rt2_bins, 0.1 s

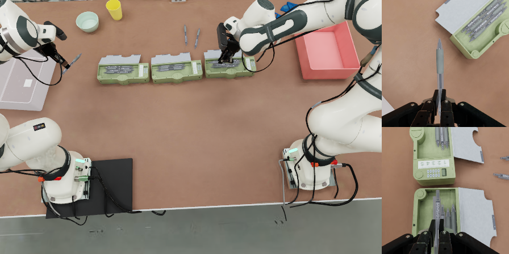R 481 -187 78, -1 38 -93, 100 1 -1, 10. L 453 539 134, -1 -19 -98, -68 -71 15, 9. Camera -247 -3 1105, 35 -2 -94, -5 -100 0

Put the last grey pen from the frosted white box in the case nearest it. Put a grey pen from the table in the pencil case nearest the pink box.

0 127 128 125 128 128 128 255 129 118 127 131 126 117 255
